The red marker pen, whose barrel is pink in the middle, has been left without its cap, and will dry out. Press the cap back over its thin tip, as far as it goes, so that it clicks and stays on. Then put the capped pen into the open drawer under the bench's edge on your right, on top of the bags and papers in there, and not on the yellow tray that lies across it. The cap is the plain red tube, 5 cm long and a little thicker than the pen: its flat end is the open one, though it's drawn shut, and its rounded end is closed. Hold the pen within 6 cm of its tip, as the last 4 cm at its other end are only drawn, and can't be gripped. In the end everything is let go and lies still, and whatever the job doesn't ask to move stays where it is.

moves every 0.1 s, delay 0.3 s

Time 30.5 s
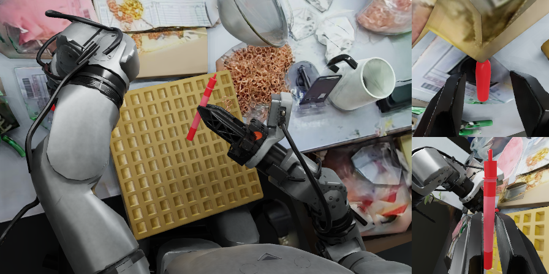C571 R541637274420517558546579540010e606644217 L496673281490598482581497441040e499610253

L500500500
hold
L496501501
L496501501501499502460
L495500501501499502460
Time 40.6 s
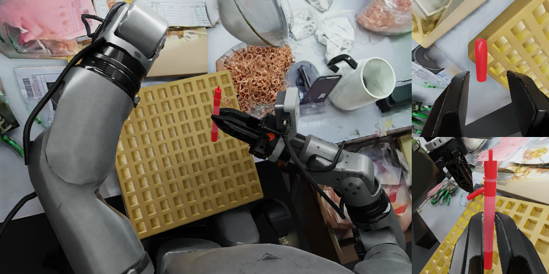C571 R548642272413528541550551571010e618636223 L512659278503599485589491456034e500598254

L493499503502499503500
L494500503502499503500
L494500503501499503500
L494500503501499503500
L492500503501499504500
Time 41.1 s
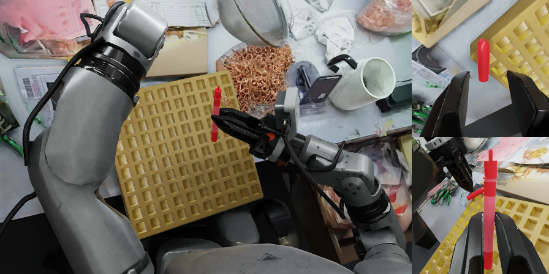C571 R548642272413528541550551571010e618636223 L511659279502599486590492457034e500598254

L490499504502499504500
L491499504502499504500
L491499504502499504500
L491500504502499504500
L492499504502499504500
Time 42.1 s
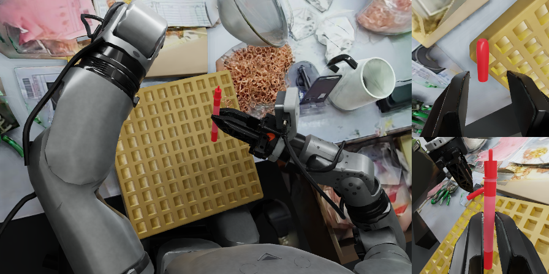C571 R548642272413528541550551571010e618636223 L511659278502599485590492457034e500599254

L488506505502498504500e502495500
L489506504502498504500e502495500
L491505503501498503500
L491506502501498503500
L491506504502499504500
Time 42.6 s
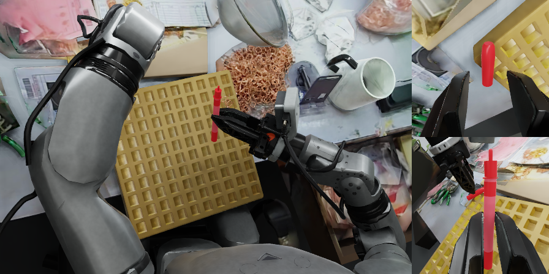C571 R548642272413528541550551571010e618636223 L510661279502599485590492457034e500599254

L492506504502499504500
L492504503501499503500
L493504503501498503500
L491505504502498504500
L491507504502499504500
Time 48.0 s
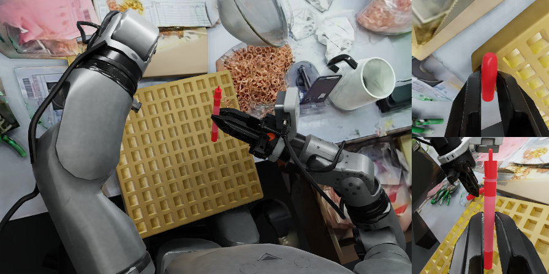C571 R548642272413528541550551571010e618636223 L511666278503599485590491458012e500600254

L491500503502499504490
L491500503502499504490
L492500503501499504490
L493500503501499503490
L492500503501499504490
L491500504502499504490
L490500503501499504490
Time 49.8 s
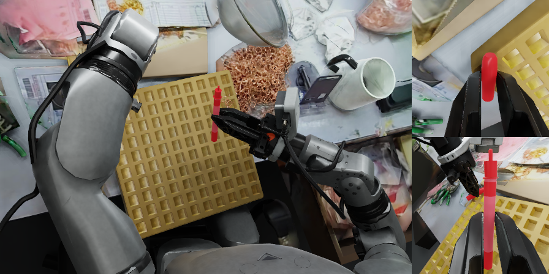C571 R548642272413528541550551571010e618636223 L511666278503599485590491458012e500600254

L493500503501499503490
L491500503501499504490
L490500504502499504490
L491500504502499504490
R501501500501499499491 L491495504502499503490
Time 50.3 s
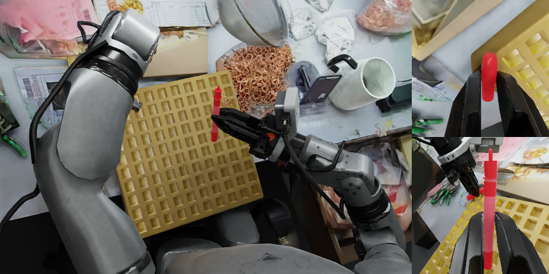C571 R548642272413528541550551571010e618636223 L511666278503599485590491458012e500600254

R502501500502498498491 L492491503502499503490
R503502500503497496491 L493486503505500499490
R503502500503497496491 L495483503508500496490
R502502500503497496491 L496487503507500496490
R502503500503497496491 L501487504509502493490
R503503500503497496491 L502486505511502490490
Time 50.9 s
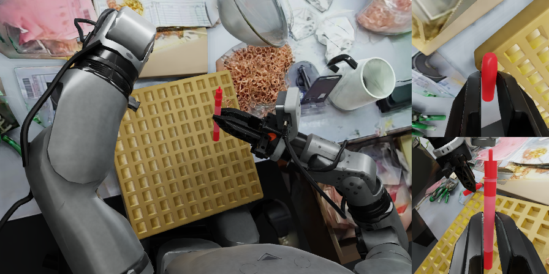C571 R549643272413530540549547573010e619635223 L509662278505599488590490459012e497598252

R502503500502498497491 L500487505510501492490
R502503500502497497491 L505488504510501491490
R503503500503497496491 L506488504510501489490
R503503500503497496491 L502489504509500491490
R503502499503497496491 L506489504509501491490
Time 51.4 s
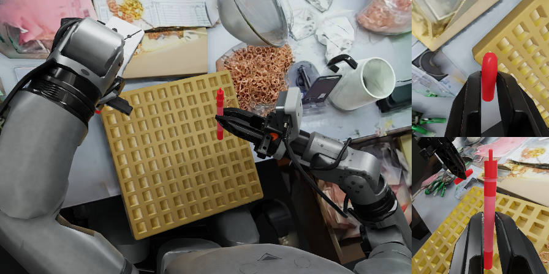C571 R550644272413532538549542577010e620633224 L511656279519598500587483454012e488595246

R502502500503497496491 L506489504511500489490
R502502500502497497491 L504491504509499491490
R502502500503497497491 L508490504509499490490
R503503500503497496491 L511489505510499488490
R503501501503498497491 L507491504508499490490
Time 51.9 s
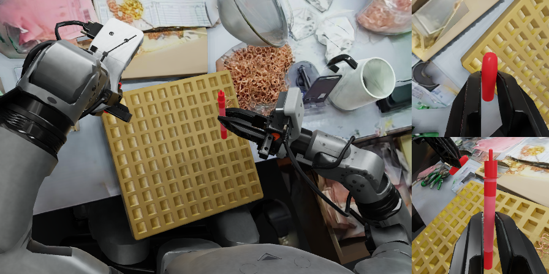C571 R552645272413535535547536580010e621632224 L513652279535593513584475452012e482595239

R503501500503497497491 L509490505509499489490
R503502500503497496491 L510490505510498488490e490509485
R503502501503498497491 L506492504509497490490e491509486
R502502501503498497491 L510488506511498489490
R503502501504497496491 L511484508512497488490
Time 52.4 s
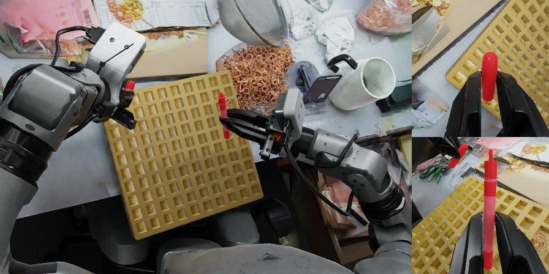C571 R553646272414538533546531583010e622631225 L518649278550584522579465450012e478595233

R503502501503498496491 L508489506509497490490
R503501501503498497491 L509489506509496489490
R503501501503497497491 L509489505510495487490
R503501501503497497491 L506491504508495490490
R504502501503497496491 L508489505510495489490
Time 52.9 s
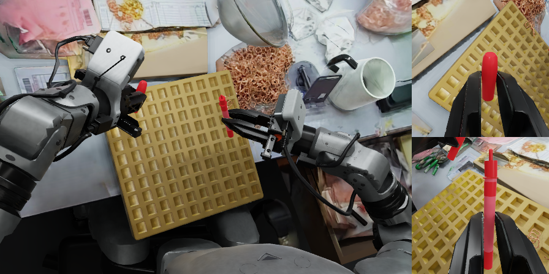C571 R554647272414540532544526586010e623629225 L523644279563571532574459447012e475597227

R504502501503497496491 L510488505510495487490
R503502502503498497491 L506491505508495490490
R503502502503498497491 L508489505509494489490
R504502502504498496491 L507490504510493488490
R504501501503498496491 L505493503508493490490e497508492
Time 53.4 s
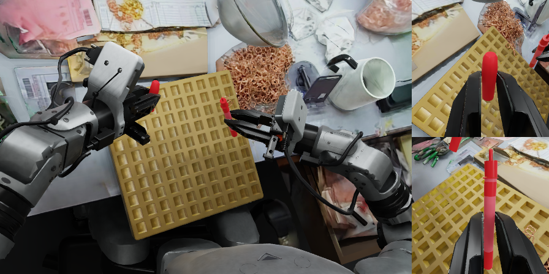C571 R555647271415543530541520589010e624628226 L528641279573553543568451445012e473598222

R503501502504498496491 L506492504509493490490e498510494
R503501501504497497491 L507488506511493490490
R502501501503497497491 L506486507512494492490
R503500501503498497491 L505489505510494492490
R503502501503498497491 L505492503509493492490
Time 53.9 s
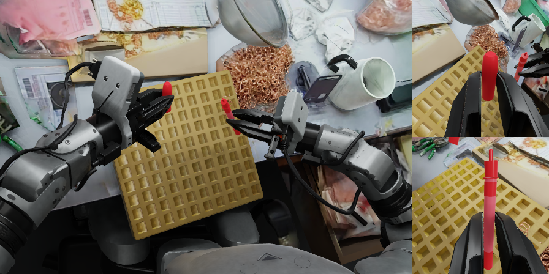C571 R557648272416546529539515591010e625627226 L532638278577534554563444446012e472601220

R504502501503498496491 L506494502509493492490
R502501501502498498491 L503496501507495495490
R503501502502499497491 L502497501507495496490
R503501502502499498491 L502498501506495496490
R503501502503499497491 L504497500506495495490
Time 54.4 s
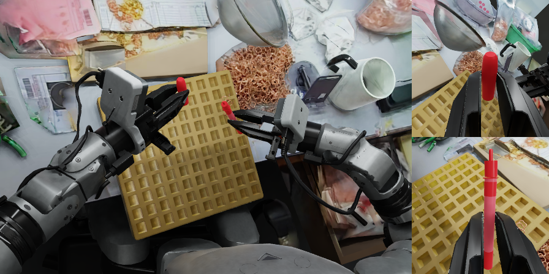C571 R558649271417548528536510593010e626626226 L536633279576516563559442444012e472606220

R502500502503498498491 L503497500506495496490
R503501502502499498491 L503498500505496497490
R502500502502499498491 L503498500505496497490
R503500502 L502499499505496497490e502515496
R502500502502499498491 L502499499504496498490e502515496
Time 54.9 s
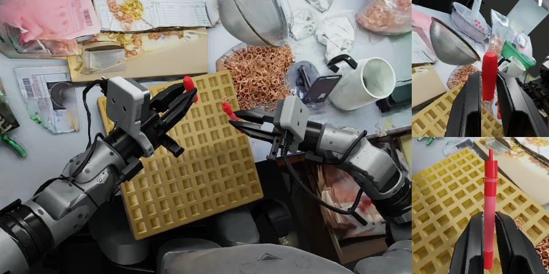C571 R558649271417549527534507594010e626625226 L538631280572504569557441443012e473611220

R502500501502499498491 L502497500505497498490
R502500501502499498491 L502495501506497499490
R502500502 L502498500505497499490
R501499501502499499491 L500500500504496499490
R502499502502499499491 L501500499504497499490
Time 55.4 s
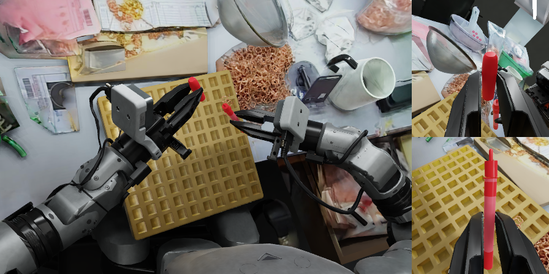C571 R559650272418551527534505594010e626624227 L540630280570496572555440443012e474616219

R502499502 L500501499503497499490
R502500502502499498491 L501501499503497499490
R502500502 L501502499503497499490
R502501502 L502501499504497498490
R502500502502499498491 L501501499504496498490
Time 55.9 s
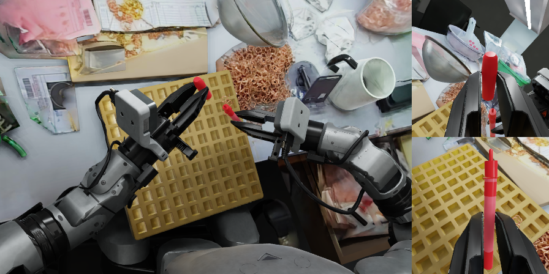C571 R559650271418551526532503595010e626624226 L540628280567489574555440442012e475621220

R502500502 L501501499503497499490
R502500502 L500502498
R501499502 L500503498
R501499502 L500504498
R501499502 L500504498
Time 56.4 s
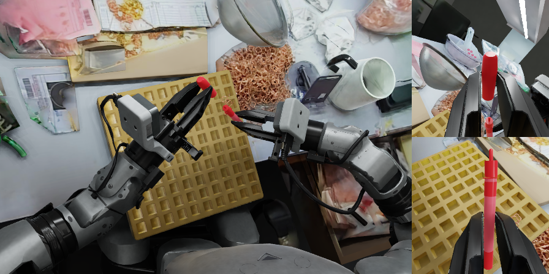C571 R559650271419552526531501595010e627624227 L541627280563483575554440441012e477624220

R501499502 L499504499
R501499502 L499504499
R501500502 L499503498
L500503498
L500503498
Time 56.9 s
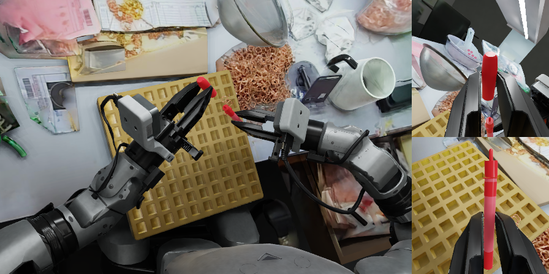C571 R559650272419552526531501595010e627623227 L541627280563483575554440441012e477624220

L500503498
L500503498
L500503498
L500503498
L500503498
L500503498
L500502498
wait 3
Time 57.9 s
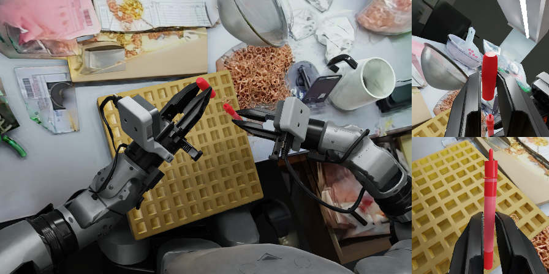C571 R560650272419552527531500595010e627623227 L541628280563484576555441441012e477625219

L502502499
L504503499
L505503499500500499490
L504505499
L504505499500499499490
L504504499
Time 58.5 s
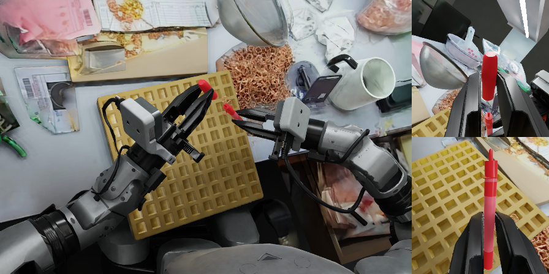C571 R560650272419552527531500595010e627623227 L543628279563483576555441441012e478626219

L503503500
L501502500
hold
hold
hold
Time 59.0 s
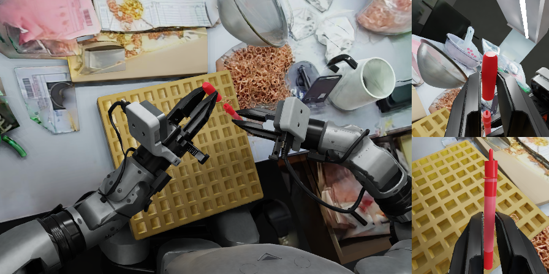C571 R560650272419552527531500595010e627623227 L544629279563482576555440441012e479628220

hold
L501501500
R499499500 L501501500
R499498500 L502502499
R498497500 L502503499
R497497500 L503504499
R497496500 L503503499
R496496500 L503503499
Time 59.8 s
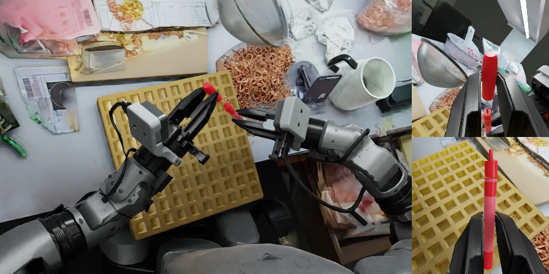C571 R560650272419553526531500595010e626623227 L545630279562483576555440441012e479629220

R496496500 L503503499
R496496500 L503503499
R496496500 L503503498
R496495500 L504504498
R495494500 L504504498
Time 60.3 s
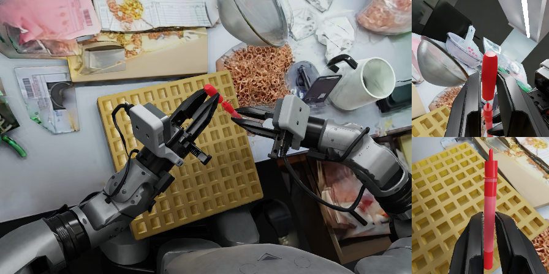C571 R559649273420553527531500595010e626623229 L545631279562482577555440442012e480630220

R496495500 L504505498
R496496500 L503505498
R497496500 L504506498
R497495500 L504505498
R497495500 L504505498
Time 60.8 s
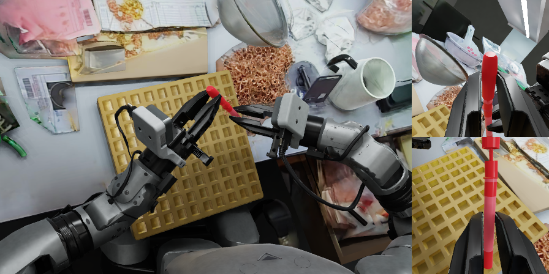C571 R557647273419553526531500595010e626623230 L547632278562482576555440442012e481631220

R495494500 L504506498
R496495501 L503506499
R496495500500500502491 L503506499
R497494500 L503506499
R496494500 L504506498499501502490
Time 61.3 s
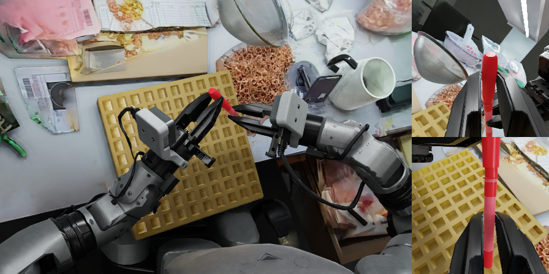C571 R556646273419553526531500595010e625623231 L548633278562482576554440441012e482633220

R495493501500500503491 L504507498498502502490
R494491501501500504491 L504508497498502502490
R493490501501499505491 L505509497498502502490
R492489501502499505491 L506509497498502503490
R492488502502499505491 L507510497497503503490
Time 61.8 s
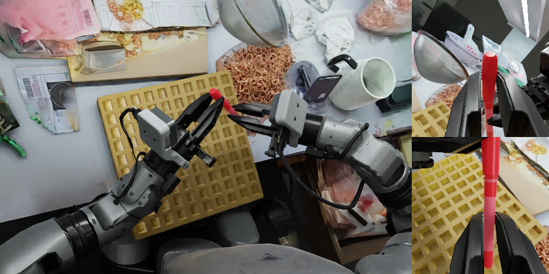C571 R556646273420554526532501595010e625623232 L548634278562481576555440441012e483633220

R491487502503499505491 L507510496497503503490
R491486502503499506491 L508512495497504503490
R490485501503499506491 L509513495496504503490
R489484501503498507491 L509513494496504504490
R488483501503498507491 L510514493496504504490
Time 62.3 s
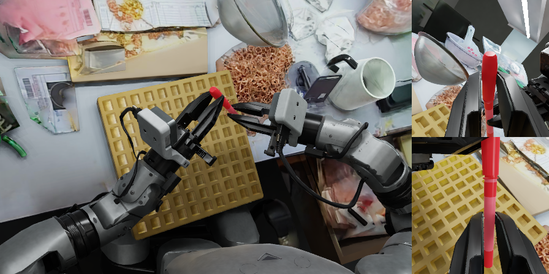C571 R556646274420554527533501594010e624623232 L548634279561481577555441441012e483634220

R488482501504498507491 L511515493496505504490
R487481502504497507491 L511516492496505504490
R486479501505497508491 L512516492495506505490
R485478501505497509491 L512517491495506505490
R485478501505497509491 L513518491495506505490
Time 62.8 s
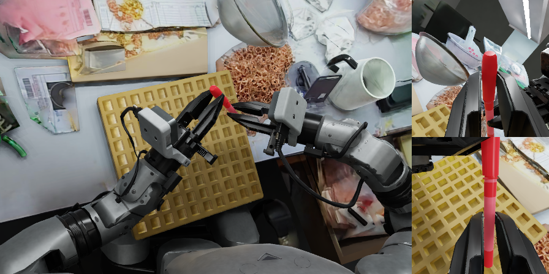C571 R556646274421555528535502594010e624624232 L548634279560480577555441442012e484634220

R484478501505497509491 L513519490494506505490
R484476501505496509491 L514520489494507506490
R483475501506496510491 L515520488494507506490
R500500500500500500491 L500500500500500500490
hold
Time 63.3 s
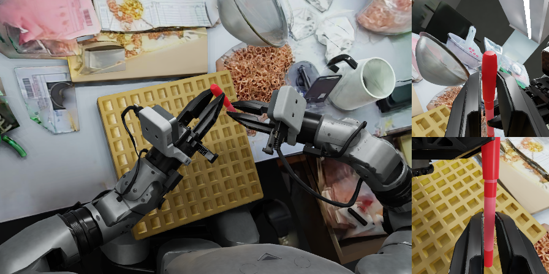C571 R556646274421555528536502593010e624624232 L548634280560481578556441442012e484634221

R498498500
R497497501 L502502499
R497496501 L502503499
R498497500 L502502499
R499498500 L501501499
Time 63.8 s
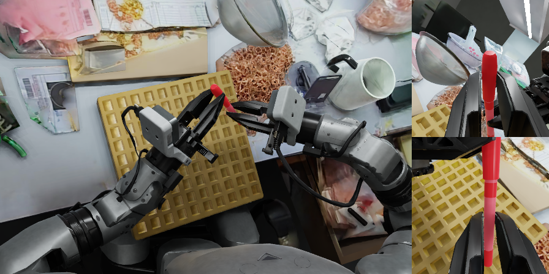C571 R556647274421555528535503594010e624624233 L549635279560481578556441442012e484634220

R500499500 L500499499
R500500500 L499498500
R502501500 L498498501
R502501500 L498498501
R503502500 L497497502
R504503500 L496496503
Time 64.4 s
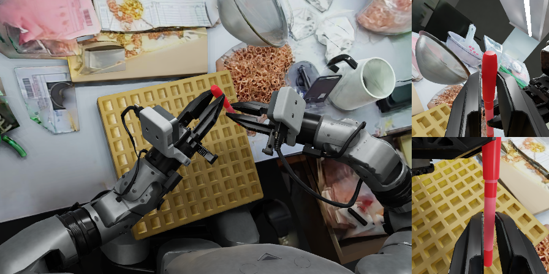C571 R556647274420554528535503594010e624624232 L549634279561482577556442441012e484634220

R505504500 L495495503
R500500500500500500491 L500500500500500500490
R500500500
hold
hold
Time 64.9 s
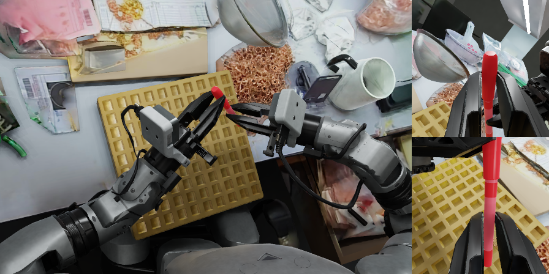C571 R556647273419552527533503594010e624624231 L549634278563483576555442441012e483633220

hold
L499499500500500500529
L499499500500500500529
L500499500500500500522
L500499500500500499505
hold
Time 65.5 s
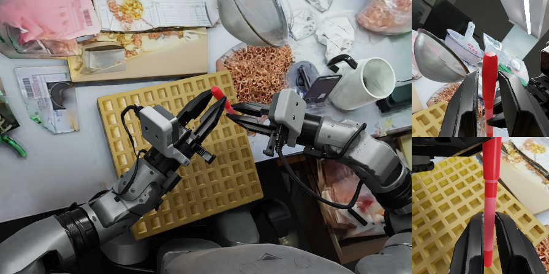C571 R556647274420553528534502594010e624624231 L548635279563483576556442441035e483633220

hold
hold
R505501498500499499491 L498500495
R511503496499499497491 L494501492
R515503495499499495491 L492501489
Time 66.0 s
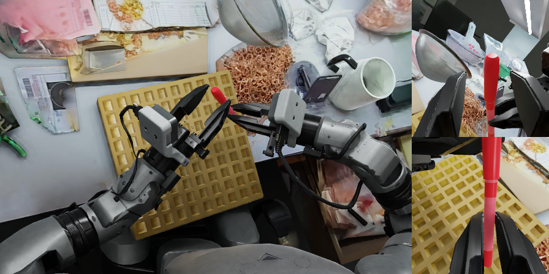C571 R556647273420553527534503594010e625623231 L548635279562483576556442441040e483633220

R516502496500499495491 L492499488
R516503495499499495491 L492499488
R516503495499499495491 L491499488
R516503496500499495491 L492500488
R516503496500499494491 L492500487
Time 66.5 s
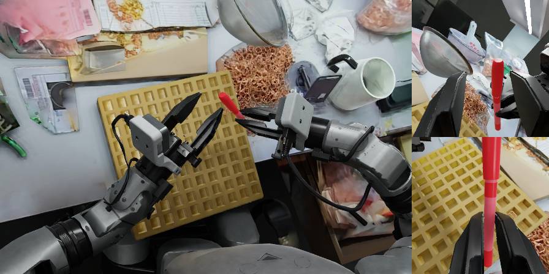C571 R562649271423559526533503594010e627621229 L545636275562483577556441442040e481631216

R511501498500499496491 L495499491
R511501498500499496491 L494498493
R513503497500499496491 L493498493
R517504496500500494491 L489499492
R517503496500499494491 L489498492
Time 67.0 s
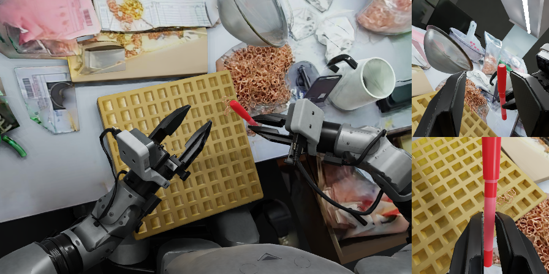C571 R567650269426563523532503595010e630616226 L542636271562482576556441441040e478629213

R517503496500499494491 L488498493
R517503497500499494491 L489499492
R518503497500499494491 L488499492
R518503497500499494491 L488499492
R513502499500500496491 L492499495
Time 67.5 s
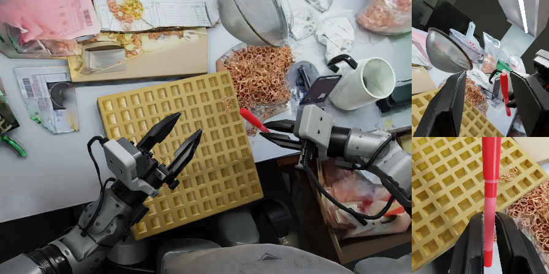C571 R574652267431570521531502595010e632613223 L537636267563482576556442440040e476625210

R513502500500500496491e501498495 L497500498
R515503499500500495491e501497494
R519505498500500493491
R520504497500500493491
R519503497500499493491
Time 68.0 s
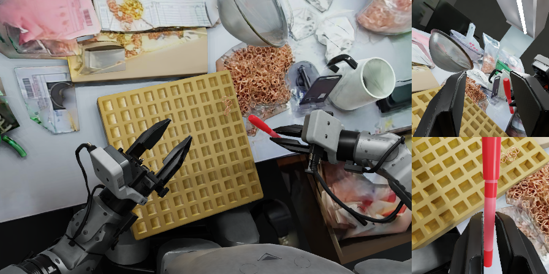C571 R579653265435574519530502595010e633609220 L534636266563482576555442440040e475623209

R519503497500499493491
R519503498500499494491
R520504498499500494491
R514502500500500495491
R514502499500500495491
